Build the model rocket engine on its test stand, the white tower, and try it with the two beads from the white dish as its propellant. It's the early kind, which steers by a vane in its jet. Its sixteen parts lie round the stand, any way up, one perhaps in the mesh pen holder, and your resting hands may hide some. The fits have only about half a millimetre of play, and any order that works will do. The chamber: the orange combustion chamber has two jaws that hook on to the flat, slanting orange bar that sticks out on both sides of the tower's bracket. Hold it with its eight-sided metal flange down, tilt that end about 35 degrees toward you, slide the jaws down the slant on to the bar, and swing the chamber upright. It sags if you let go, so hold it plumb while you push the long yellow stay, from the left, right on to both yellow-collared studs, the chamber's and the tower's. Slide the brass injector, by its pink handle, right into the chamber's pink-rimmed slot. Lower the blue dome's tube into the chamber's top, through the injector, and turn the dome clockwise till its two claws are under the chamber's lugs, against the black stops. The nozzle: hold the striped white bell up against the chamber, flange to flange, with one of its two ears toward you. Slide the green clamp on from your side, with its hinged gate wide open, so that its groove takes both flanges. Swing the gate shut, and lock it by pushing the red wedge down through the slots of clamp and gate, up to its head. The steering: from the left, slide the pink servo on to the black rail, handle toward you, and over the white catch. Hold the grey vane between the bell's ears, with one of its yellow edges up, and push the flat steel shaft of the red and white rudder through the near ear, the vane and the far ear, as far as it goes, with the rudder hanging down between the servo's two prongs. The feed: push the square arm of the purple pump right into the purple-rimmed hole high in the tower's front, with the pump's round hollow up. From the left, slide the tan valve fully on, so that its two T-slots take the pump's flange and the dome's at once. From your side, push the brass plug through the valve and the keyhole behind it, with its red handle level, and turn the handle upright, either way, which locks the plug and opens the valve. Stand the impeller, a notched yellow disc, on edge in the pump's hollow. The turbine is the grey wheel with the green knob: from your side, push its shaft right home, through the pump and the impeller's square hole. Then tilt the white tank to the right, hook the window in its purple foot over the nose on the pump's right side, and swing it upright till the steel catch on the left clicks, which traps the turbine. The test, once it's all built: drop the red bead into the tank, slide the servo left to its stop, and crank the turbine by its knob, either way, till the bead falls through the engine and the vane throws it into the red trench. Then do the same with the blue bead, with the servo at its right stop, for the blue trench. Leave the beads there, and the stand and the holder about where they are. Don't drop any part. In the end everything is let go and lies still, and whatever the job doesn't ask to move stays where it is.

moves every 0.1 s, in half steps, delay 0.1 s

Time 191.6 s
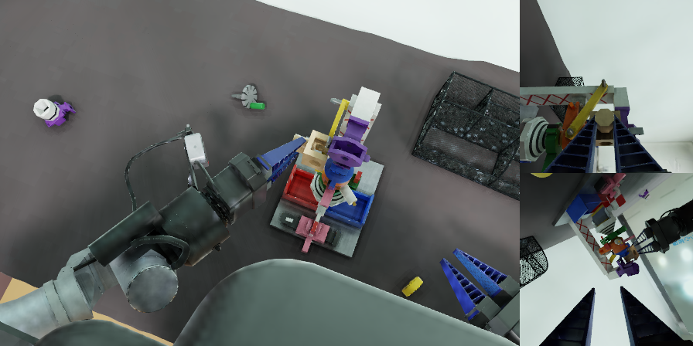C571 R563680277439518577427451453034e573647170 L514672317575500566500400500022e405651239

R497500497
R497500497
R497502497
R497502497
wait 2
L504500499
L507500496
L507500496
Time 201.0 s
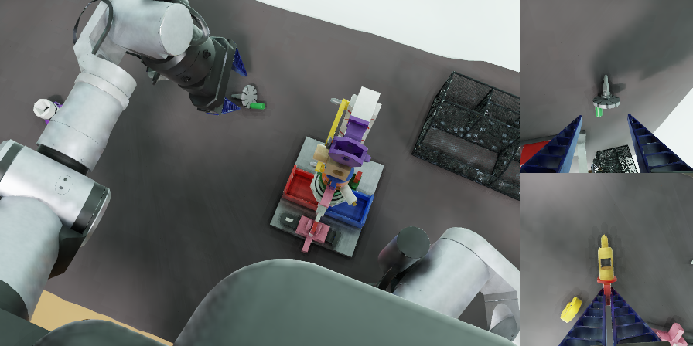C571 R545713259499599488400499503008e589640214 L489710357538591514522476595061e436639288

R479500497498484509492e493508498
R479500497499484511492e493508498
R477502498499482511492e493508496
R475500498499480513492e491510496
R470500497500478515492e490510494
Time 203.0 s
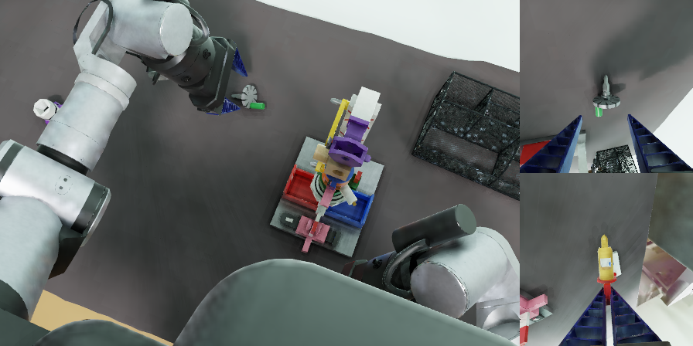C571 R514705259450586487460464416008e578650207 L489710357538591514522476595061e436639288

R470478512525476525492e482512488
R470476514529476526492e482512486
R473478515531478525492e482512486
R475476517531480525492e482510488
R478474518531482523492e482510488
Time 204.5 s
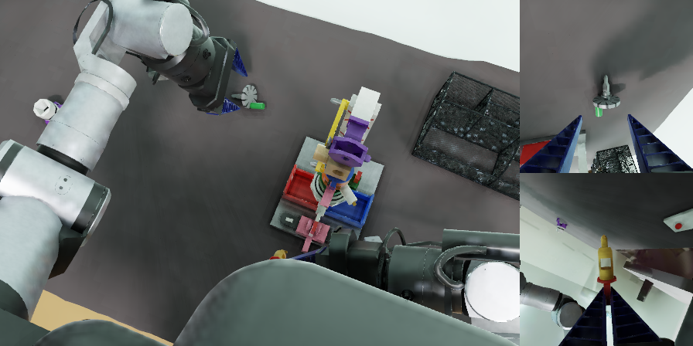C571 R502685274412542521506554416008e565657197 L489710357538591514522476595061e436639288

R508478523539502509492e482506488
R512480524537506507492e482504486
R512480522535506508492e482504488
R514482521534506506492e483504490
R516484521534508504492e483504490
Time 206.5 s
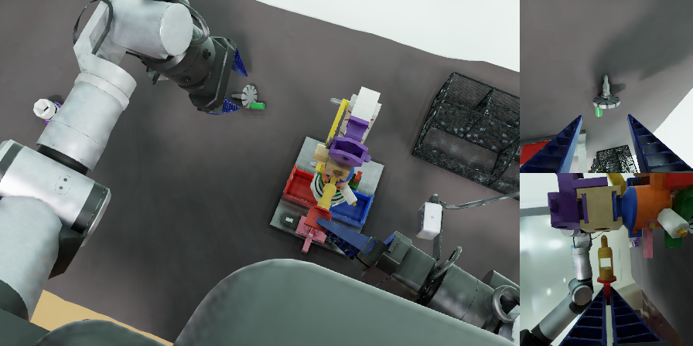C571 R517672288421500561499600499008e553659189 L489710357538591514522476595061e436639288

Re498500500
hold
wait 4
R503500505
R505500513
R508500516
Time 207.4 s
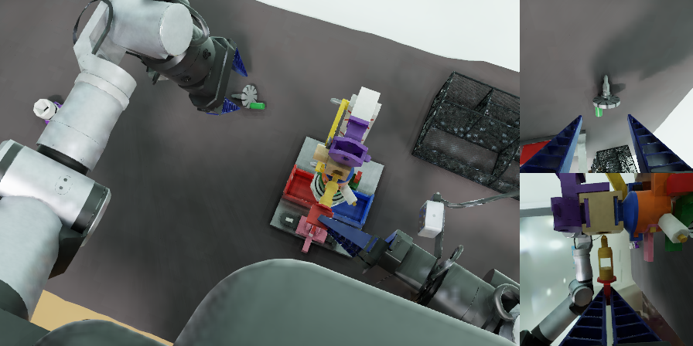C571 R517671290421499562499600499008e553659190 L489710357538591514522476595061e436639288

R508500516e543492506
R506502509e547490496
R501508504
R502502508
R506500509
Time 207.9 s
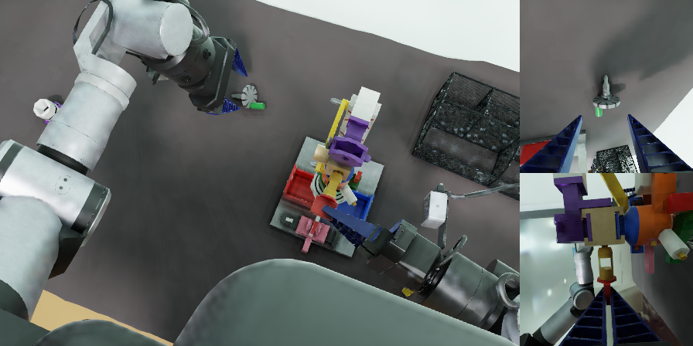C571 R519671293421499562498600499008e560658192 L489710357538591514522476595061e436639288

R506502507e526494506
R504502507e530492505
R502504508
R501502506
hold
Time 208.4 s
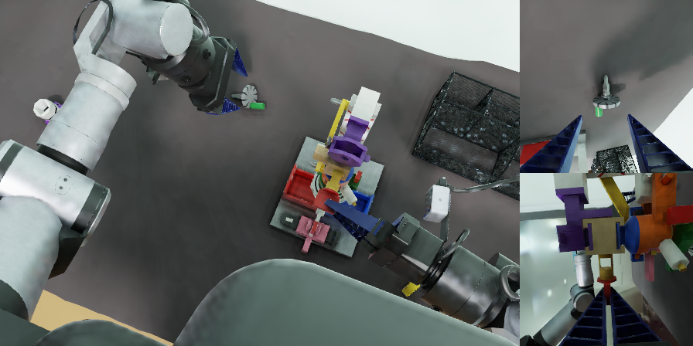C571 R520671295421499562498600499008e563657193 L489710357538591514522476595061e436639288

hold
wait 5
R504500507
R506500515
R505500511
R504500509
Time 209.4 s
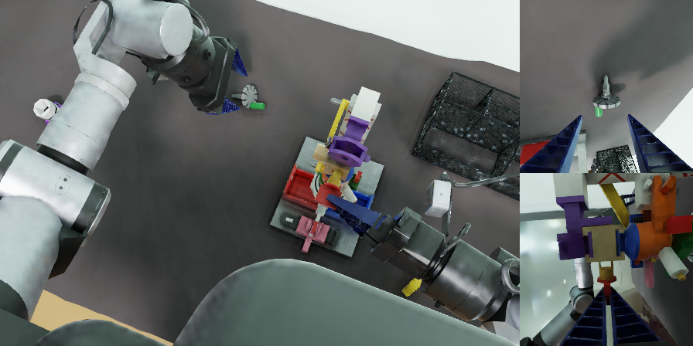C571 R521671297421499562499600499008e564657195 L489710357538591514522476595061e436639288

R504500509e519494510
R505500511500498498492e521492511
R501502506
R501500504
R503502503
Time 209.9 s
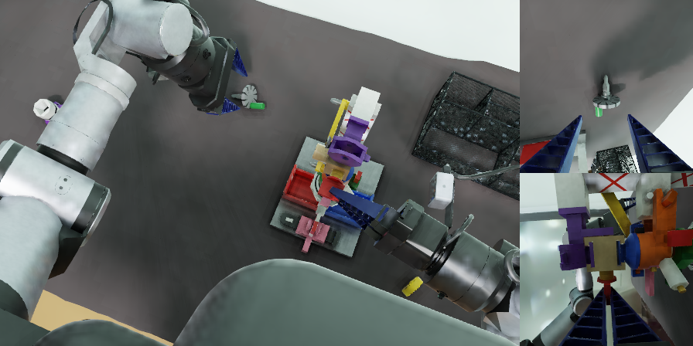C571 R522671299421500561499600499008e567656197 L489710357538591514522476595061e436639288

R503500505
R503500505
R501500504
hold
hold
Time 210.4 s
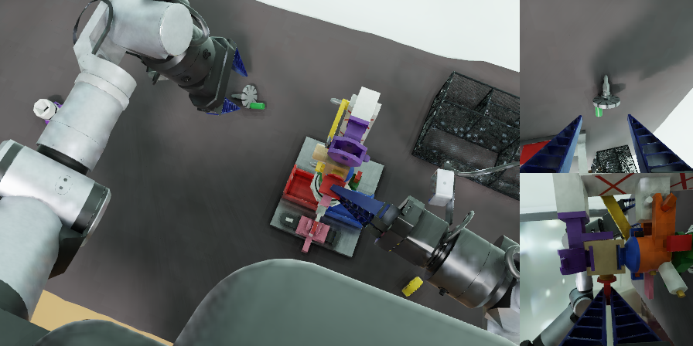C571 R522671300421500561500600499008e568656199 L489710357538591514522476595061e436639288

hold
R503500505
R504500509
R504500509
R504500509
R503500505
hold
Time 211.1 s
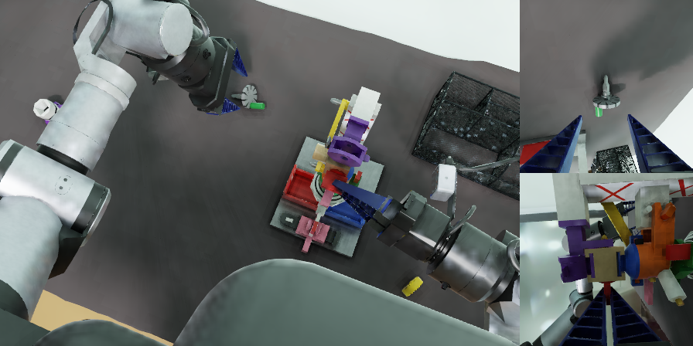C571 R523672302420500561500600499008e568655201 L489710357538591514522476595061e436639288

hold
hold
R500500502494498485492
R500500502489498472492
R500500500489498466492
R500500500489498466492
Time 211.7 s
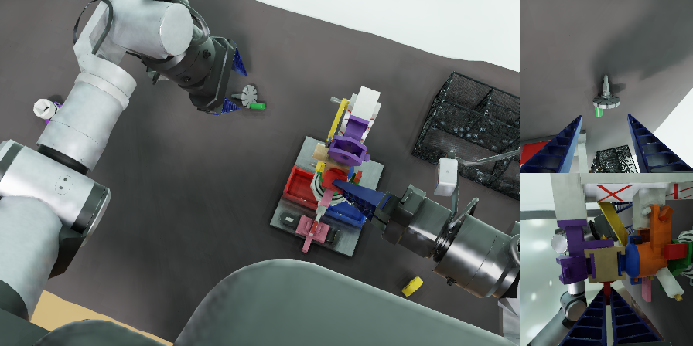C571 R523672302421514559512599493008e573653200 L489710357538591514522476595061e436639288

R500500500489498466492
R500500500489500466492
R500500500489500466492
R500500498490498468492
R500500498495498481514
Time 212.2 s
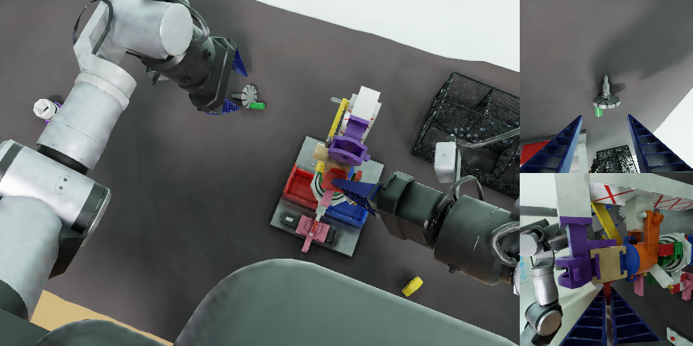C571 R523672302430544556541589481008e583647202 L489710357538591514522476595061e436639288

R500498498500498494508
R500500498500500498505
hold
hold
R500504498
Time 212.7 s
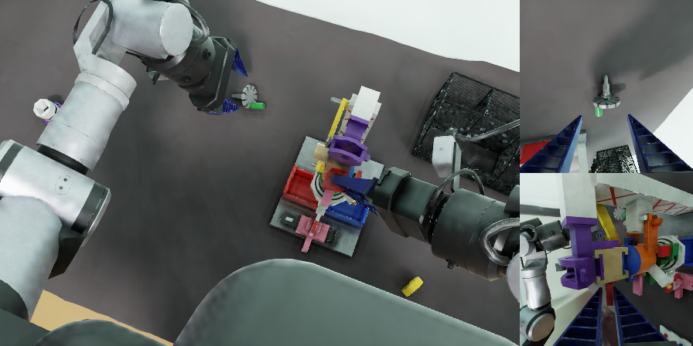C571 R523672302432549555547586481016e586645203 L489710357538591514522476595061e436639288

R508494490
R517482485
R510480491
R500486498
R494490500
R494492501
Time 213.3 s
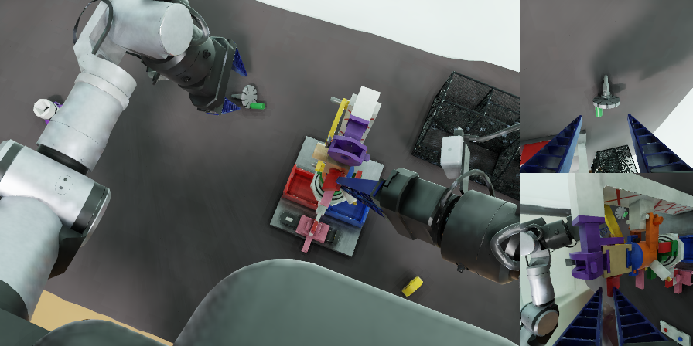C571 R525668301432549555546586480016e587644203 L489710357538591514522476595061e436639288

R492494502
R488496503
R490498501
R495500497
R497500497
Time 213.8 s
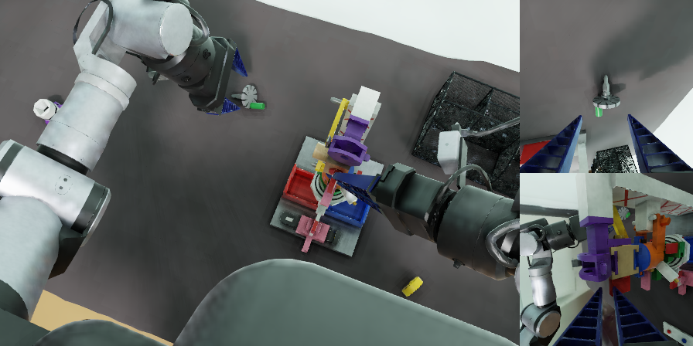C571 R523666302432549555547586481016e587644204 L489710357538591514522476595061e436639288

R497500497
hold
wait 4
R509502487
R520500474
R522504480492512502500
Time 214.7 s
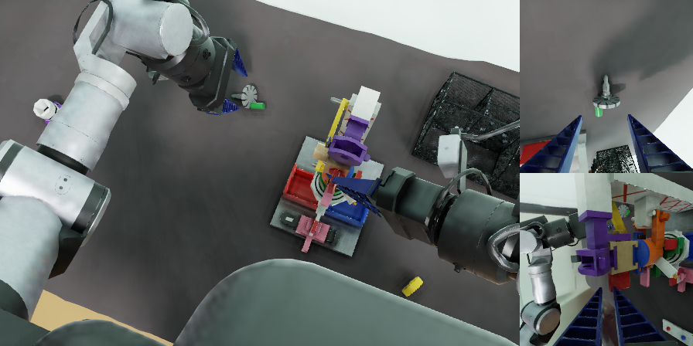C571 R525666299432549554547586480016e587644201 L489710357538591514522476595061e436639288

R516510490483524504500
R514514488475536508500
R515518488472544511500
R514518488474542513500
R512516489477538514500
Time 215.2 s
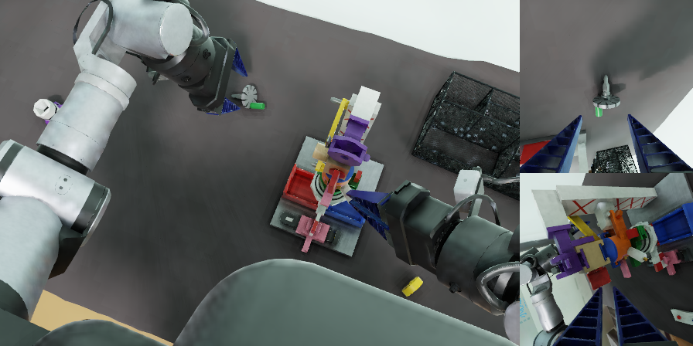C571 R529671296446557562530582450016e586645194 L489710357538591514522476595061e436639288

R512514491482532511513
R511512493486526510513
R505504497493514506507
hold
hold
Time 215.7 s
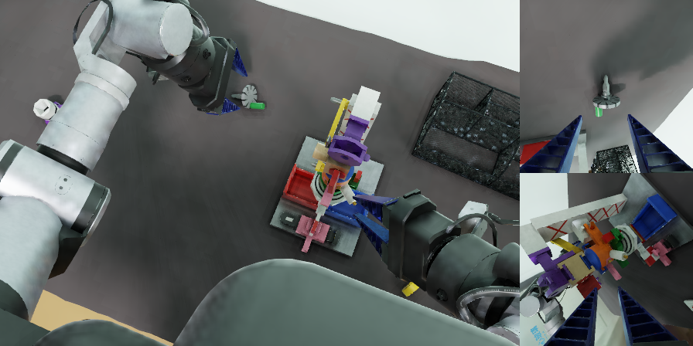C571 R531674294456562565511576435028e581648189 L489710357538591514522476595061e436639288

hold
R500500502e500500502
R502504500496502501500e499500502
R504508499493506504500e497502503
R507512502491512504500e495504503
R511516501487514505500e493504504
R508518498484516508500e491506504
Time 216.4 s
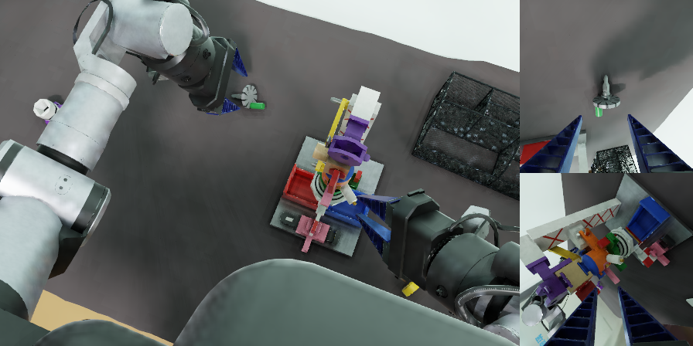C571 R532676294458565564504572430028e580649189 L489710357538591514522476595061e436639288

R513520501484520508500e491506504
R515524500482524511500e490506502
R514528498478528512500e486508503
R516530496476530512500e485510506
R516530496476532512500e485508506
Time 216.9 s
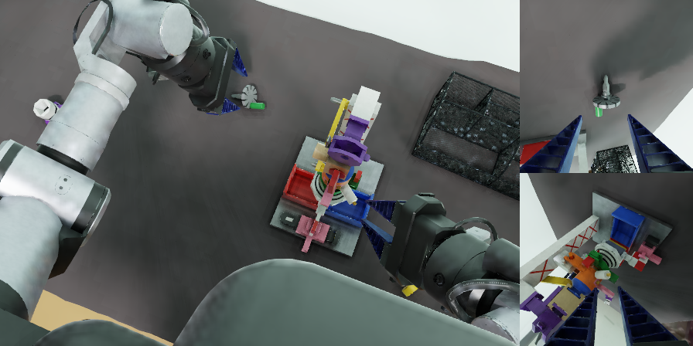C571 R536682294466572560480557420028e577651190 L489710357538591514522476595061e436639288

R519532495476534512500e485508506
R519532493476538512500e483510506
R521532493474542513500e481510507
R520532491475542515500e481510507
R523532492477544514500e481508507
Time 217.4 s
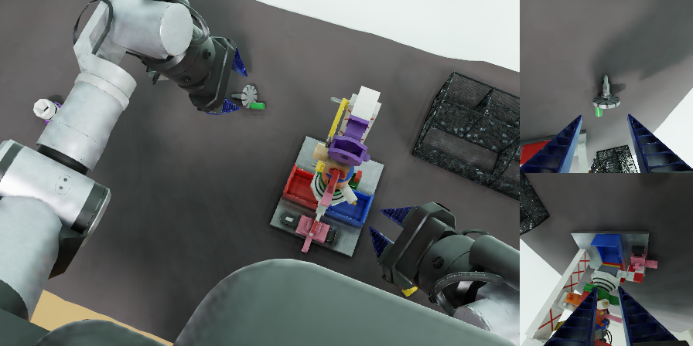C571 R542691292477582552444533424028e573653192 L489710357538591514522476595061e436639288

R524532490477548514500e481508507
R523530486477550514500e481508507
R523528484478552512500e479508507
R523528484480552511500e479508507
R521526484482552511500e480508509
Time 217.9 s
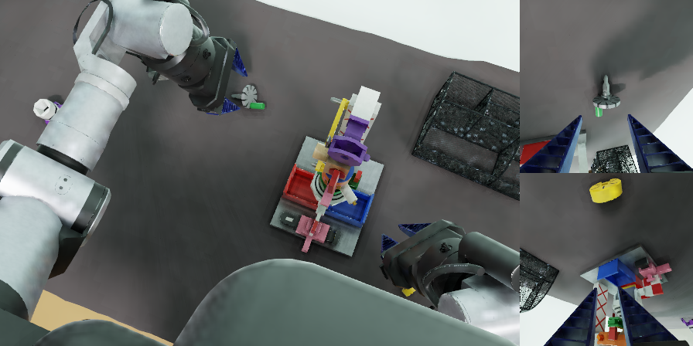C571 R550699289490590542411510456028e567656194 L489710357538591514522476595061e436639288

R524524481482554511500e480508509
R519522479484552510500e480508509
R522520480485552508500e480506509
R519520479485552508500e480506509
R517516477487550505500e482506509
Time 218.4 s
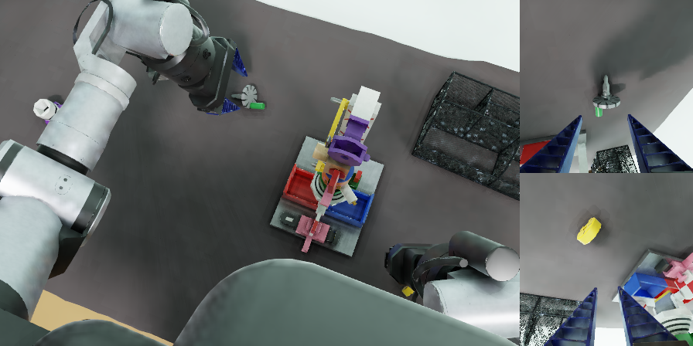C571 R557705283500595530400498506028e562658196 L489710357538591514522476595061e436639288

R515514480489548505500e484504508
R512512481491546504500e483504506
R514510480492544502500e485504506
R510508481494540501500e484504504
R508506483494536501500e486502503
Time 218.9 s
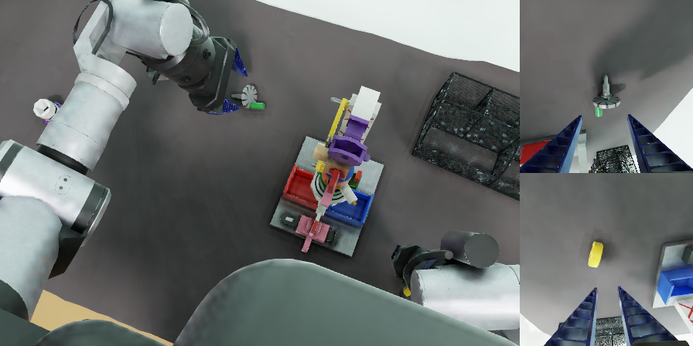C571 R562708277509598519415497553028e557659198 L489710357538591514522476595061e436639288

R506506484496532501500e488502503
R507504486498528500500e490502502
R504504484496524501500e490502502
R503504489496518501500e493502504
R503502495498512500500e495500503
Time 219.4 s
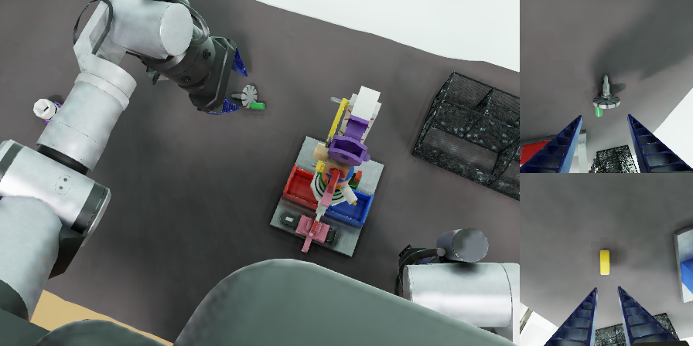C571 R563709273512598513431499573028e555659199 L489710357538591514522476595061e436639288

R501500498500508500500e498500500
Re500500500
hold
hold
hold
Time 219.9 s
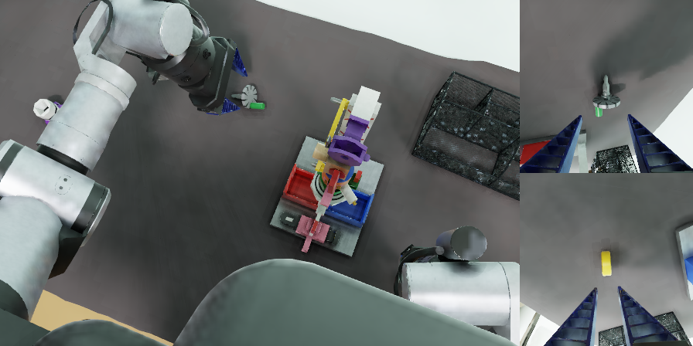C571 R564709273512598512434499575028e554659199 L489710357538591514522476595061e436639288

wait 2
R502516501
R505530503
R506530500500500502500
R506524500
R506520500
R504518499
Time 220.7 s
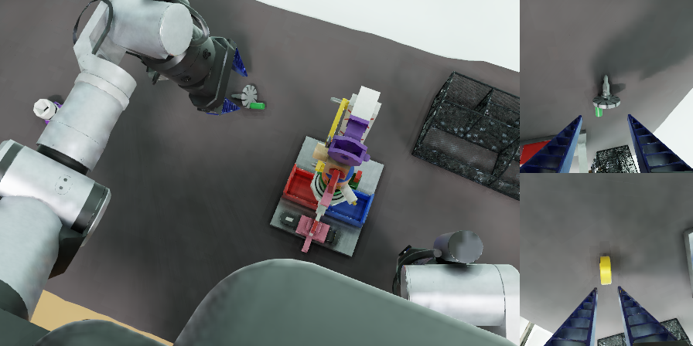C571 R564715273512598513434497575028e554659197 L489710357538591514522476595061e436639288

R504516499e514498497
R504514499e514498498
R503512503
R501512504
R500510502
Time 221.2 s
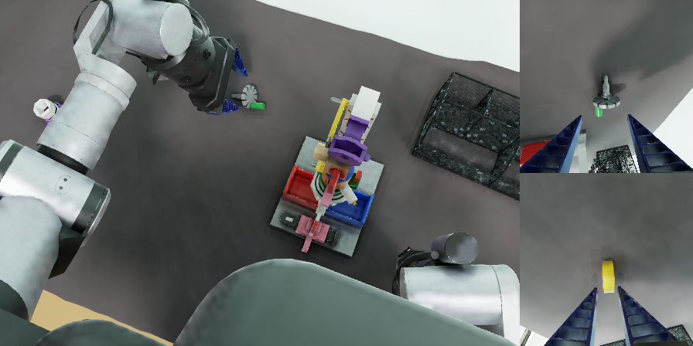C571 R565718273512598513434498575028e556659197 L489710357538591514522476595061e436639288

R500506502500500500476
R500502500500500500476
R500500500500500500489
R500500502500500500494
R500500502500500500494
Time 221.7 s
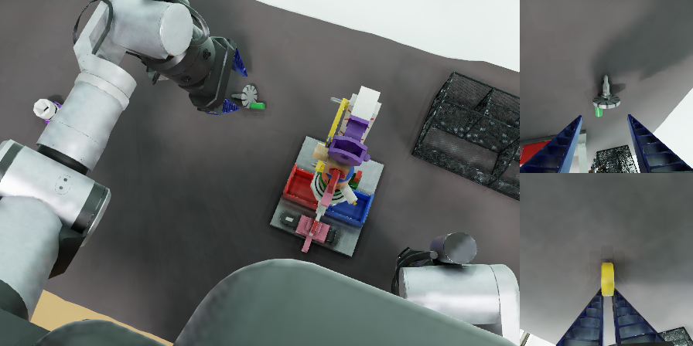C571 R565719274512598513434498575012e556659197 L489710357538591514522476595061e436639288

R500500500500500500494
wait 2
R500486500
R500472500
R499456502504498501490
R498448500505498503490
R487452483518490514490
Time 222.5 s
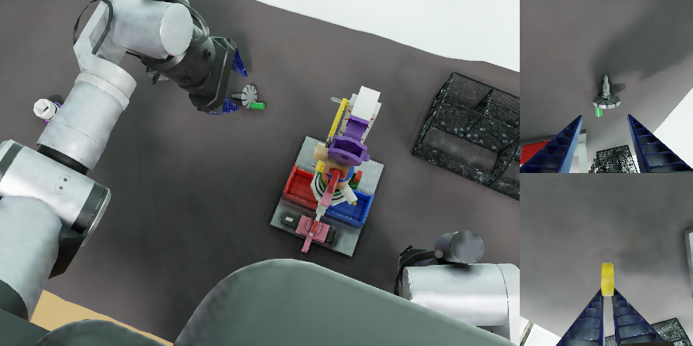C571 R564713273511598514434497575012e556658194 L489710357538591514522476595061e436639288

R476456471536480526490
R471452460542476528490
R467440467548474527490e517446349
R463436476549470523490e519432363
R464436480548468517490
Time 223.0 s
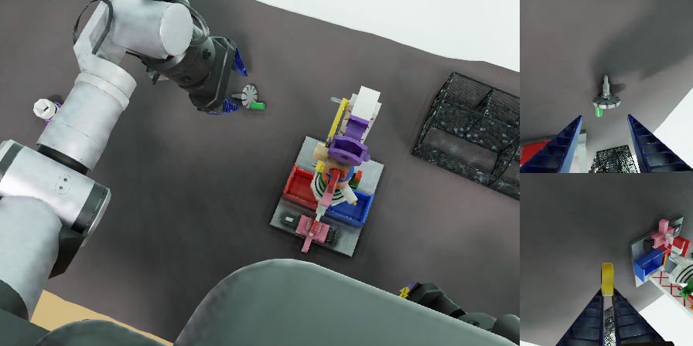C571 R554698268480586547425456549012e559651168 L489710357538591514522476595061e436639288

R463434493550468512490
R465434499551468508490
R465436507551468506490
R465436515550468504490
R463434524552468501490
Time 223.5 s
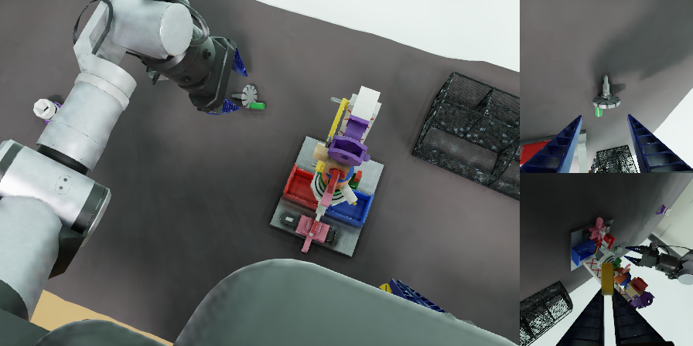C571 R542679268452552571422437494012e564637150 L489710357538591514522476595061e436639288

R463432532553468499490
R461432541553468497490
R463428549555470496490
R464426561557470498490
R466428569557470498490
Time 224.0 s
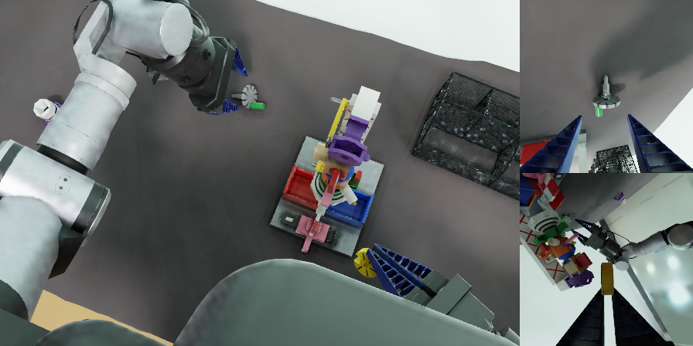C571 R531660278430516570431457442012e566646164 L489710357538591514522476595061e436639288

R471432580555470496490
R474436591553470497490
R484450591543472499490
R493468584532476502490
R504486571521482503490
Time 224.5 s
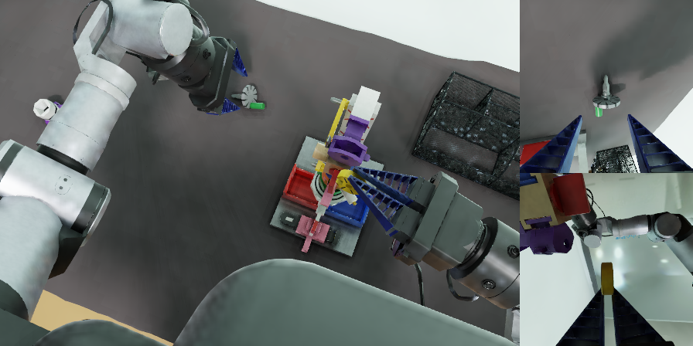C571 R524644298414489549451493413012e569654200 L489710357538591514522476595061e436639288

R507496560513486503490
R509506543509490502490
R510510531507494502490
R506518517
R502518508
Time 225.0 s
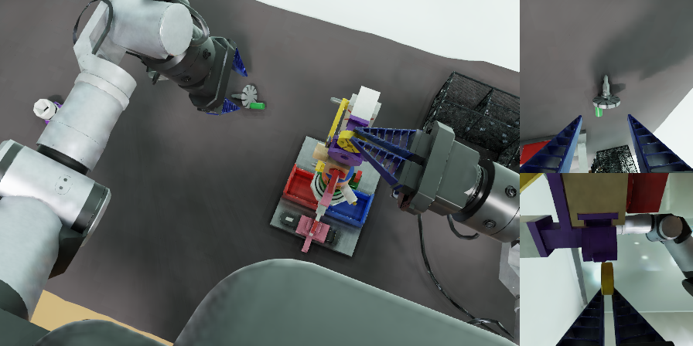C571 R525646309409484538461503408012e571649223 L489710357538591514522476595061e436639288

R501510504
hold
hold
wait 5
R502502500
R502506500
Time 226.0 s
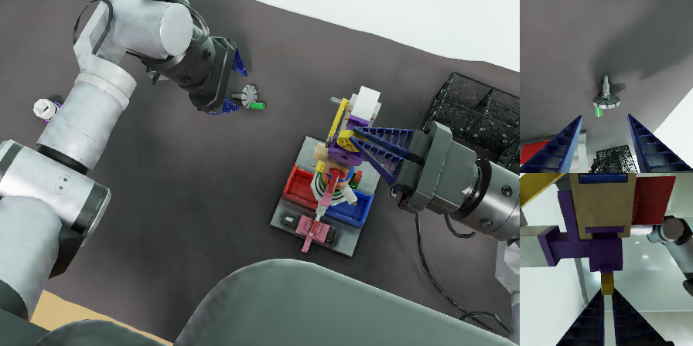C571 R525647310409483538461503408012e571648225 L489710357538591514522476595061e436639288

R502508500
R500508500
R500506500
R500506500
R500506500
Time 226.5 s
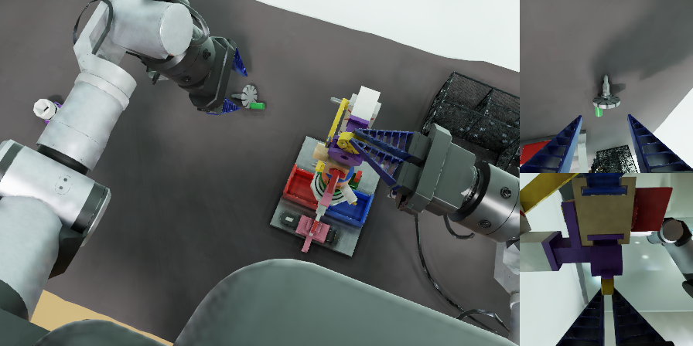C571 R526649310409483538461503408012e571648225 L489710357538591514522476595061e436639288

Re510496498
Re509498496
R500504500
hold
hold
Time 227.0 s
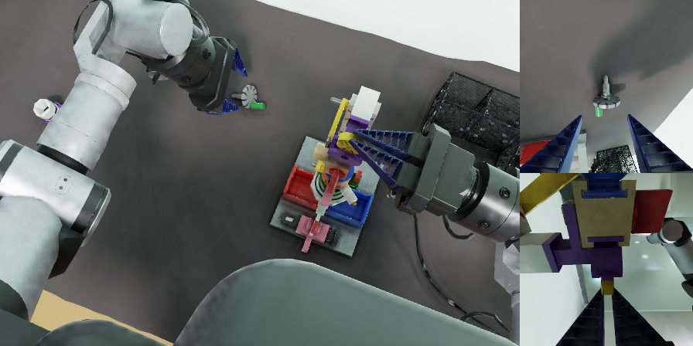C571 R526649310409482538461503408012e571648226 L489710357538591514522476595061e436639288

R500508500
R500514500
R500516498
R498514500500502500490
R498510500
R500510498
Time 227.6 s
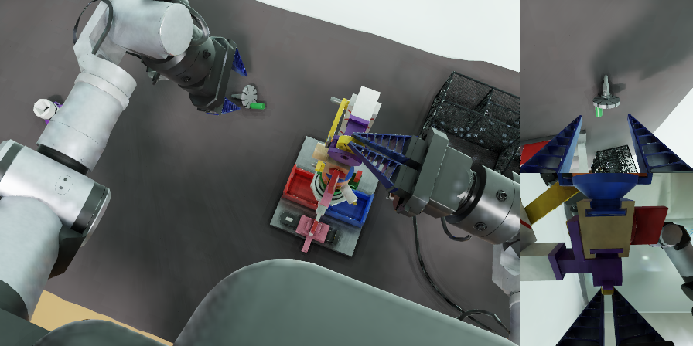C571 R526652310409483539460503408012e571647226 L489710357538591514522476595061e436639288

R500512498
R498510500
R498508500
R500508500e509494502
R500506500e510496499
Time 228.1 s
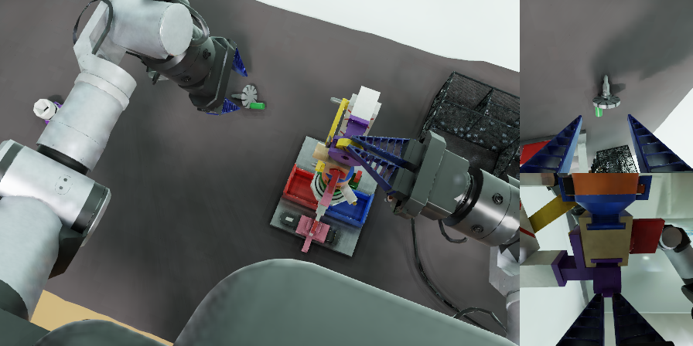C571 R526654310410482539460503408012e571647227 L489710357538591514522476595061e436639288

R500506498
hold
hold
hold
L507516504500500502500
L514528507499502504500
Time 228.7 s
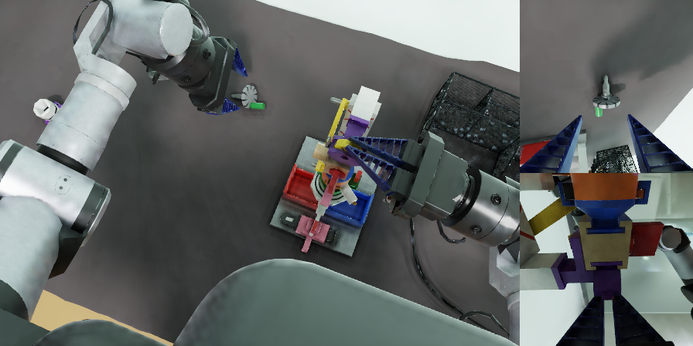C571 R525655310409483539460503408012e572647227 L489710357538591514522476595061e436639288

L517528502
L511522503
L508520500
L508518498
L508514500
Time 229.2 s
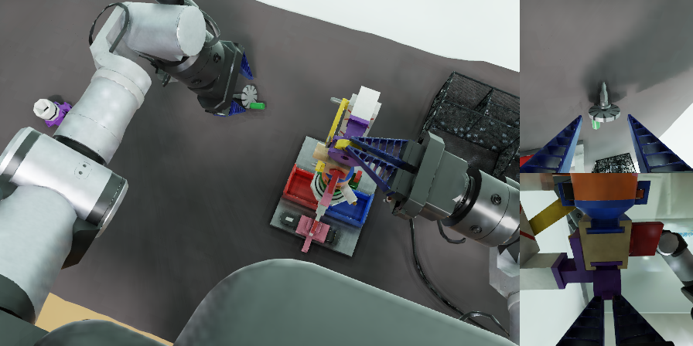C571 R526655310410483539460503408012e572647227 L492716359537592514523477595061e441637290

L506512500
L508512500
L508512498
L508510498
L504506499500500502471
